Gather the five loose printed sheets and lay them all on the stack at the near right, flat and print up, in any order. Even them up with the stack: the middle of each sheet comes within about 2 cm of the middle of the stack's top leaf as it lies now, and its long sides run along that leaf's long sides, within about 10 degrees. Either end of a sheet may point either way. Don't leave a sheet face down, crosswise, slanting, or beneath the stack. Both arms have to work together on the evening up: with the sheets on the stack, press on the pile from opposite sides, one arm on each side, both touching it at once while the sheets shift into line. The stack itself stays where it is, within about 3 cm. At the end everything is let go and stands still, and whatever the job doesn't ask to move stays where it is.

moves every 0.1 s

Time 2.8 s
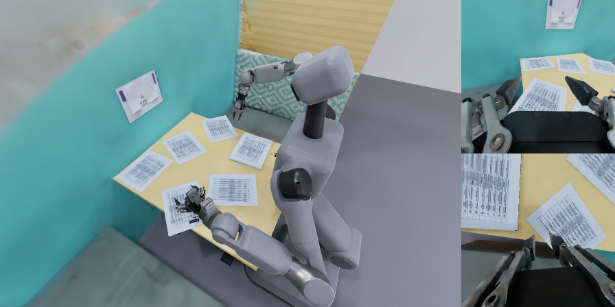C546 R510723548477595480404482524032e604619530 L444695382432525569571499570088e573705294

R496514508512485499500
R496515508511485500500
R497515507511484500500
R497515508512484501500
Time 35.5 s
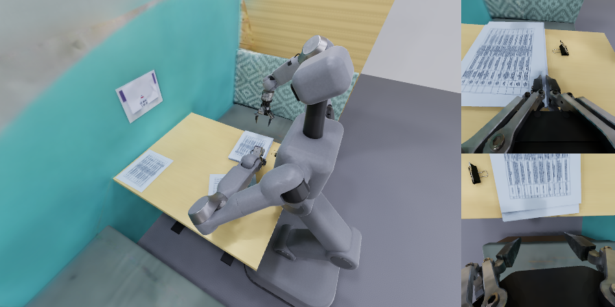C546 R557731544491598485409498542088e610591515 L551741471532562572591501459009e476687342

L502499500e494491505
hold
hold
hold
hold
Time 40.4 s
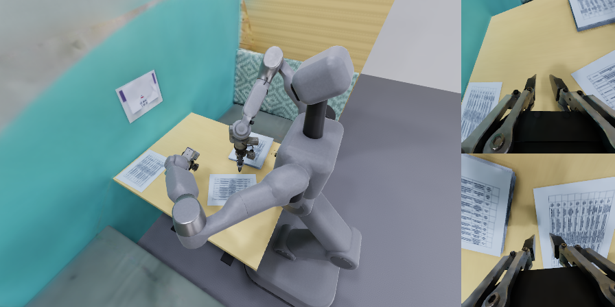C546 R514736444500600499499499400031e551601500 L451726449511570571585530457028e473646315

L498501500
L498501500
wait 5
R501505501
R501510502
R503517503
R504521504500499500500e495522511
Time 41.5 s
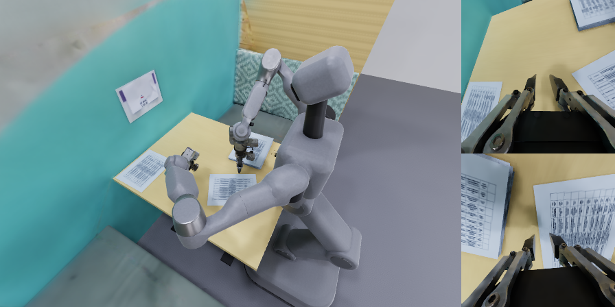C546 R514740445500600499500499400031e550604501 L451727449511570571585530457028e473646315

R504520503e495524511
R503516499
R501511499
R501510500
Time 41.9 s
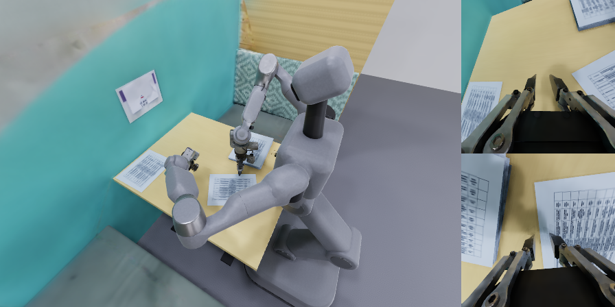C546 R515746445500600498500498400031e548610504 L451727449511570571585530457028e473646315

R501508500e499513506
R501506501e500513507
R501503499499501499469
R501501500500500500469
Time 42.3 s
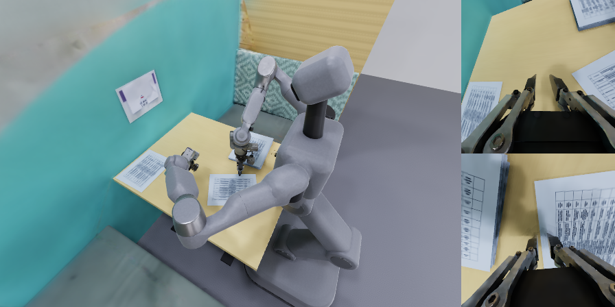C546 R515748445500600498500498400015e548614506 L451727449511570571585530457028e473646315

R500500500500500500480
R500500500500500500493
R501500500500500500493
R501500500500500500493
R500491500
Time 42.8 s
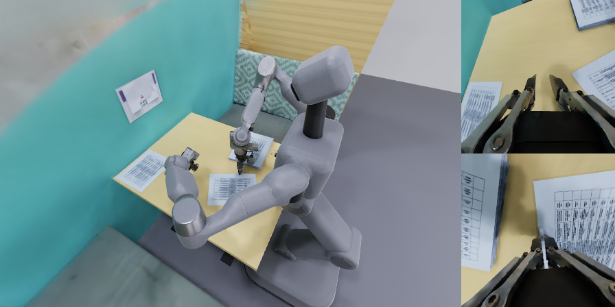C546 R515748445500600498500498400009e548613506 L451727449511570571585530457028e473646315

R500483500
R498474501
R498469501
R497479501
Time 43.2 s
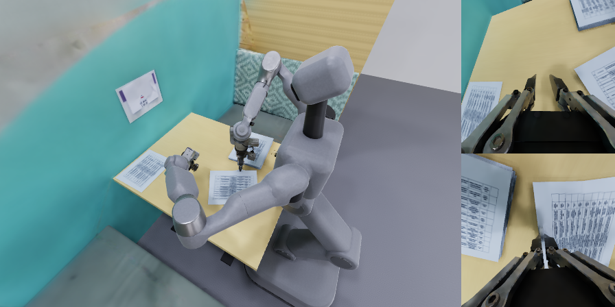C546 R515739445501600498500498400009e552608506 L451727449511570571585530457028e473646315

R497492501
hold
hold
hold
R500499504501504500493
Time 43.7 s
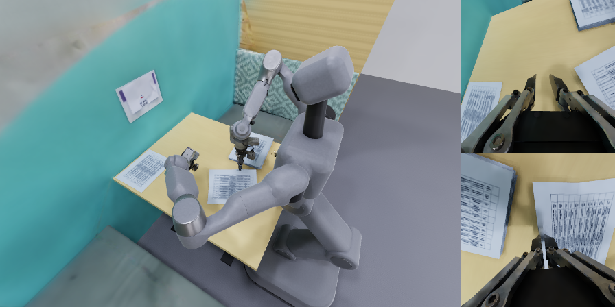C546 R515738445500600498499498400009e553607506 L451727449511570571585530457028e473646315

R500499508501509500493
R499500512501513500493
R499500515501516500493
R497500517502518500493
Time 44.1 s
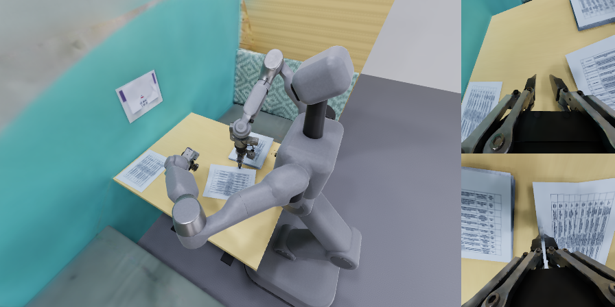C546 R515738449500600499480499402009e555606508 L451727449511570571585530457028e473646315

R495500519502519500493
R493500519501520499493
R492500519501520499493
R489499518502520500493
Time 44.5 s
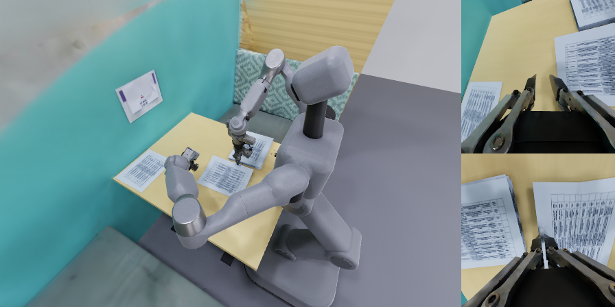C546 R512737456501600501453501412009e557606509 L451727449511570571585530457028e473646315

R490498517502520500493
R489499517502520499493
R488500517501520499493
R487501517501519499493
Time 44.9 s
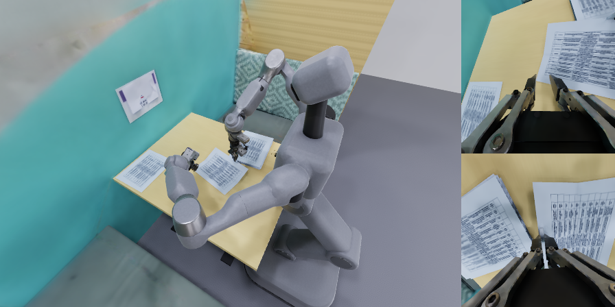C546 R508737462503600502430504429009e557607510 L451727449511570571585530457028e473646315

R488501516501520499493
R488501516501520499493
R488502515501520499493
R488502515501520499493
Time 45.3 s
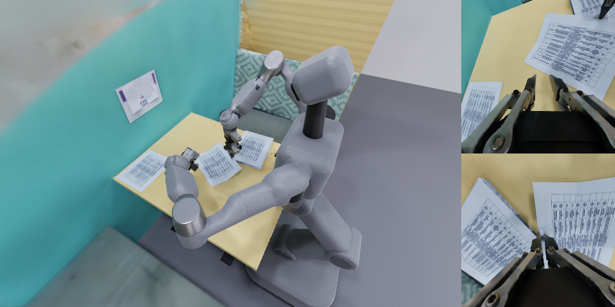C546 R503737468505600503412506452009e557609511 L451727449511570571585530457028e473646315

R488501514501520499493
R489500514500520499493
R490501513500519499493
R493501513500520499493 L493499498500501501500
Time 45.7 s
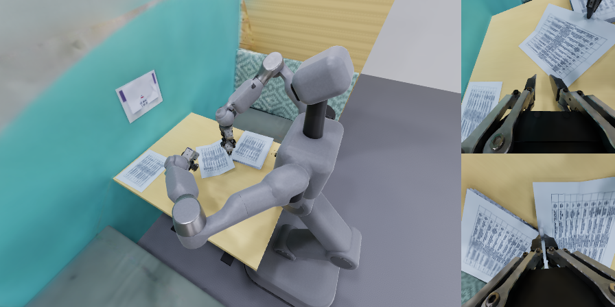C546 R499737474507600502403508479009e557611512 L451727449511570571585531457028e473646315

R496501512500520499493 L486498497500501502500
R501501512500520499493 L477497495500500503500
R505501511500519498493 L472495495501500503500
R514501509499519498493 L467496494500500503500
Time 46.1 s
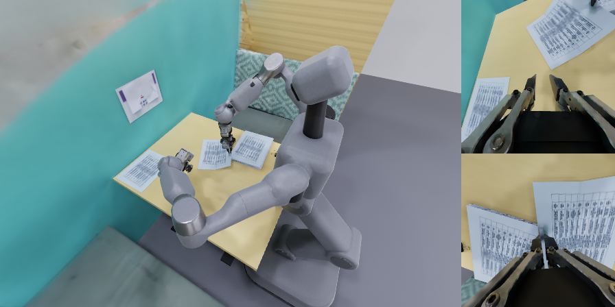C546 R500737478510600499401510507009e560613515 L441726447509570571584534456028e473646316

R521500508499520499493 L464497493500500504500
R530501505499517498493 L463497494500499504500
R535500504500514498493e523488507 L463498492500499503500
R537500502500510498493e522483503 L464499493500500504500e497508507
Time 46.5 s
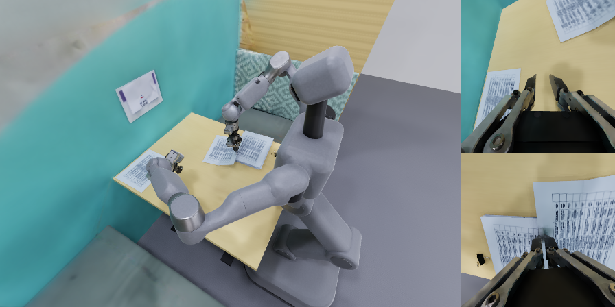C546 R510737480511599495405512529009e568613519 L429725445506570571582537457028e472645318

R538499504500508498493 L462500492500500504500e497509507
R538499501499506498493 L465502494501499503500
R538500499499505498493e522485501 L463503493500499503500
R538500497500504498493e518480497 L464505492500500503500
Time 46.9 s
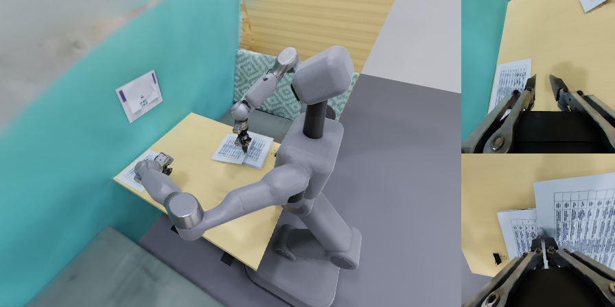C546 R526737480513599493409515538009e578608521 L413726441501570571580542457028e470648323

R538499500501502498493 L463506492500499503500
R538501495500502498493 L464509491500499503500
R537502493e516487498 L465510492500499504500
R523502495e503482491 L478507494
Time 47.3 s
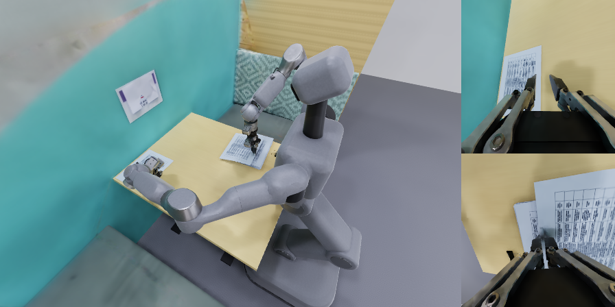C546 R540738478515599493410517540009e585604521 L400729438497570571578546458028e468651329

R520502497500500499493 L482507495
R520504496 L482508497500501502500
R523505493499501498493e499489493 L480510496e498512513
R514503496e490482487 L487506496e499510507
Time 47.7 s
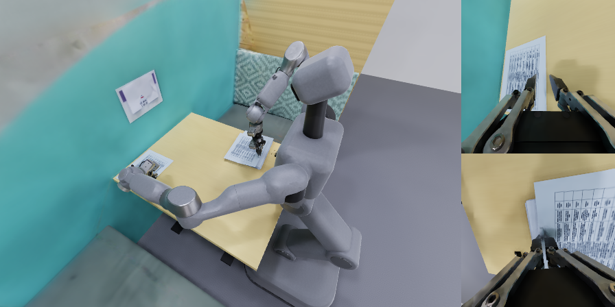C546 R547739475516598491411518541009e585600519 L393732437496570571577548457028e467653333

R509501501 L491505498501499501500
R507500500 L492506499
R507500498e491486488 L493508499
R506501498e487481483 L494506500
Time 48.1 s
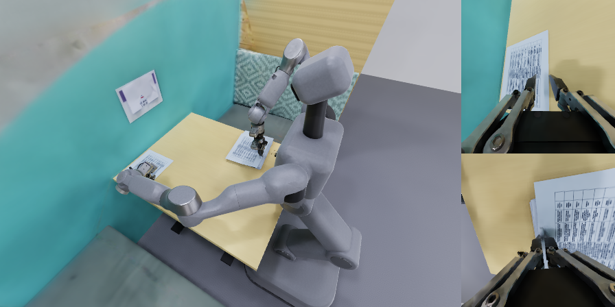C546 R550740474516598491411519541009e583596516 L390734436495570572576549458028e467656336

R506500502 L494505499500500501500
R506500501 L495504499
R505500500e488487485 L495505500
R504501499e485484481 L495505500
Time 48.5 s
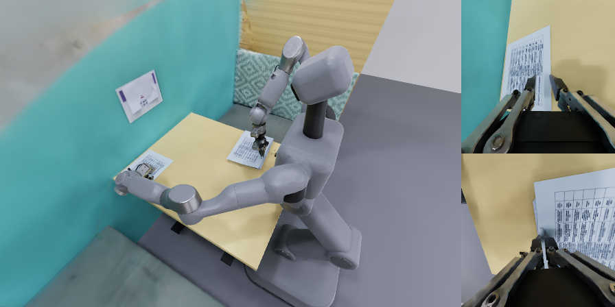C546 R551740474516598491411519541009e580591511 L387736436494570572576550458028e467657338

R504500503 L497504500
R502500502
hold
L502499502
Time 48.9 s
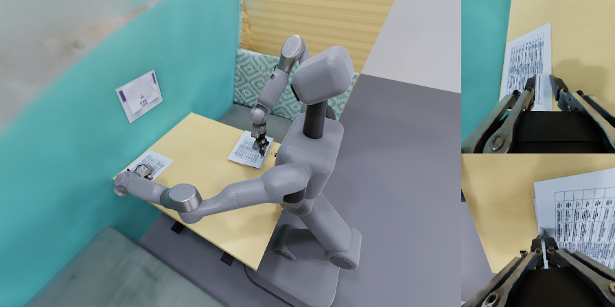C546 R552740474517598492411519541009e578589509 L386737435494570571576550458028e466657339

L502499502
L502499502
L502499502
L501500501
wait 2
R500500500500500499517 L499507500
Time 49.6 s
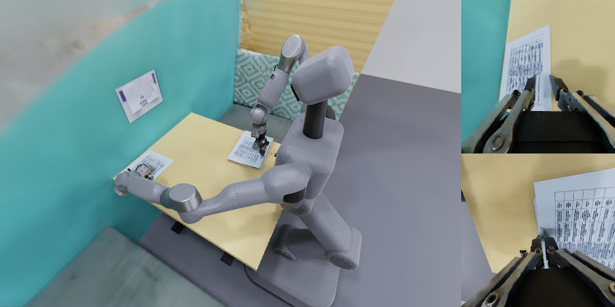C546 R552740474517598492411519541009e578589508 L387737436494570572576550458028e466658340

R500500500500500499517 L499515499
R500495504500500500514e497488488 L500522499
R501490508500500500505e502483485 L499523498
R502486521501500501510 L499518498
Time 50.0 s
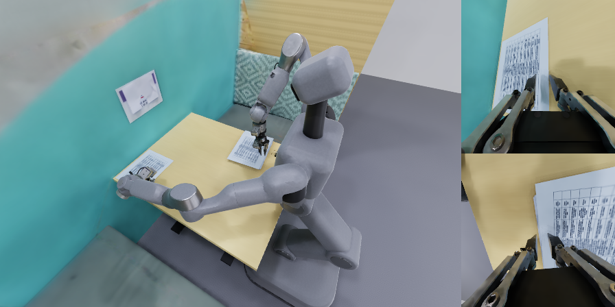C546 R552737476517598491411519540025e579585505 L387744436495569572576550458028e467661342

R502486526500500502509 L499514497
R501487531499501503517 L499509497
R501488534499501504513 L500507498
R502490536500502504519 L500505499499500501488
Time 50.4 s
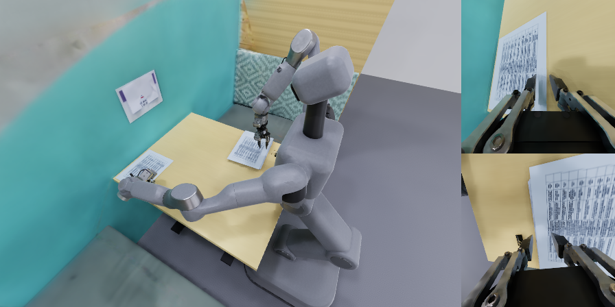C546 R553733486513599490410516539041e588582505 L386746436494569572576550458028e467663343

R502492536500502504513 L500505499499500501488
R502494537500502504519 L501505499500500500489
R502495537499502504513 L501505498500500500495
R502496537499502504519e527506508 L500505498
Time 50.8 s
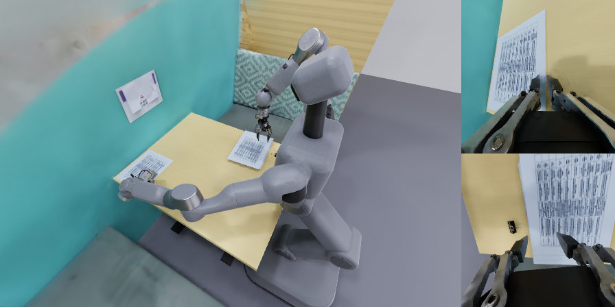C546 R554730500508599489409512540062e599581507 L386747436494569572576550458015e467663343

R502496538500501504513e526508509 L500503499
R502497537499501504519 L500503499499500500485
R502498537499502504514 L500502499499500500485
R503499538500502503512 L500502499500500500492e501506498
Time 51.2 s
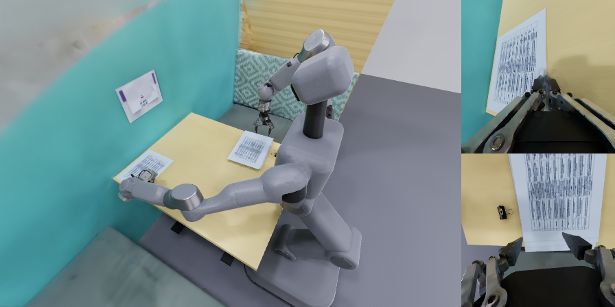C546 R555729514502599487409507541083e607584510 L387748436494569572576550458009e467663344

R504499538500501503506 L500502498500500500493e502506498
R503500538500501504500 L500501499500499500493
R503501538499501504500e516514510 L499501498
R503501523e511511507
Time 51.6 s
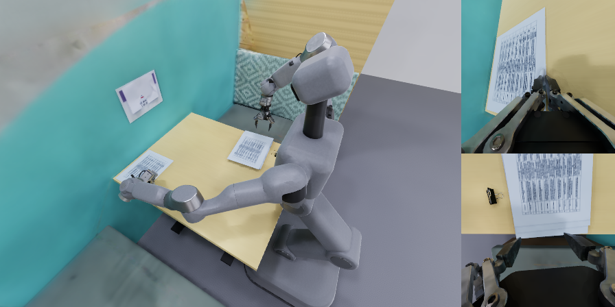C546 R556729528497599486409503541088e612588513 L386748435494569572576550458009e467664343

R502501521 L500495500
R502501521500500502500 L500492500
R502502524 L500490501
R503502514 L500493501
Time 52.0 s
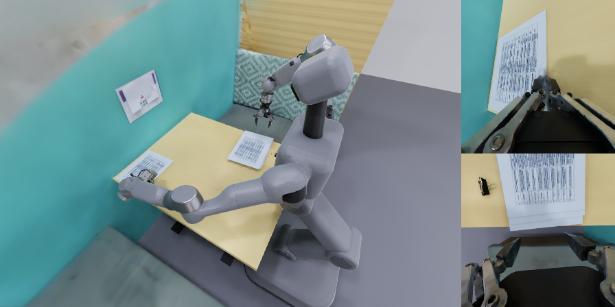C546 R556730536494599486409500541088e615591515 L387746435494570571576550458009e467663342

R502502512500500501500e505507504 L500493501
R502503511e506508505 L500493500
R502502512 L500492501
R501501510500501501500 L500493501
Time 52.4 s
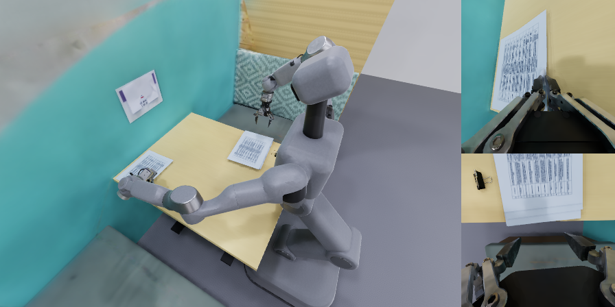C546 R557730540493599485409499541088e616593516 L387744435493570571576550458009e467662341

R501502508 L500493501
R502502508 L499493501
R502502508499500500500 L499493501
R502502507 L500494501
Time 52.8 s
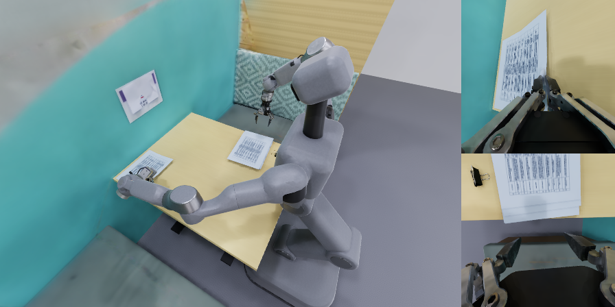C546 R557731543491598484409499542088e616595517 L387742435494570571576550458009e467661340

R501502505 L500496501
R501501502 L500497501e501505500
L500498501e501505500
hold
